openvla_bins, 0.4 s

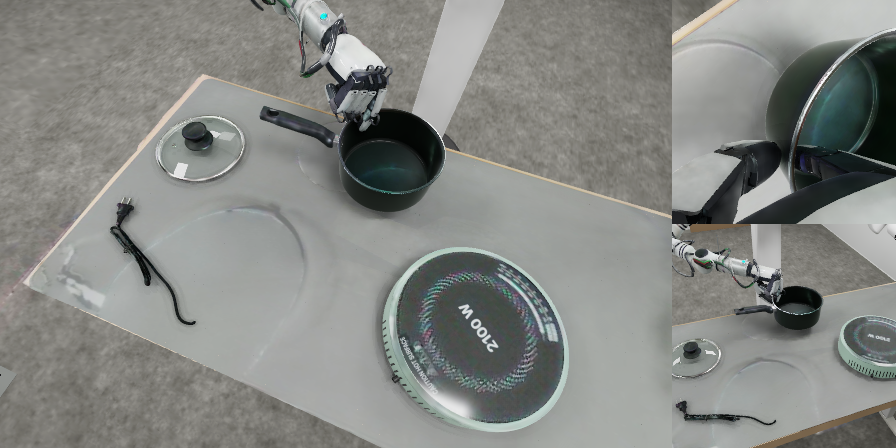R 47 -191 603, 21 72 67, 53 49 -69, 4, tips -5 54 156, -4 83 158, -13 67 90, -30 69 81, -48 69 74. Camera 559, 2 -46 -89

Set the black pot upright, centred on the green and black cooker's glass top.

128 128 128 128 128 128 0 128 128 128 128 128 128 128 128 128 128 128 128 128 128 128
